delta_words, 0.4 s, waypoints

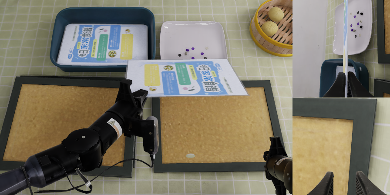R 342 791 165, 10 93 35, 8 34 -94, 20. L -8 625 291, 47 48 74, 1 83 -55, 1. Camera 866, 0 91 41, 100 0 0

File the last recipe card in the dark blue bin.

R right 0 tipaway 0 close 1 L left 20 up 20 away 61 tipaway 5 tipright 2 close 1
